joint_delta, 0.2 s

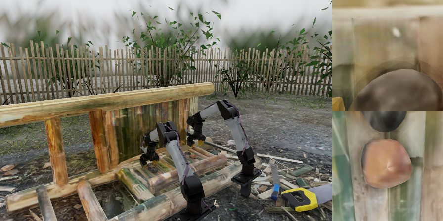R joints -3 119 87 -49 1 2, 426 -257 200, 17 -3 -99, -9 -100 1, 79. L joints -15 147 114 -38 -2 -9, 539 93 117, 32 -6 -94, -9 -100 3, 68. Camera -466 773 781, 75 -62 -22, -64 -77 0

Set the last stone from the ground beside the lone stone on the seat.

R500500500500500500501 L497486512514494499495
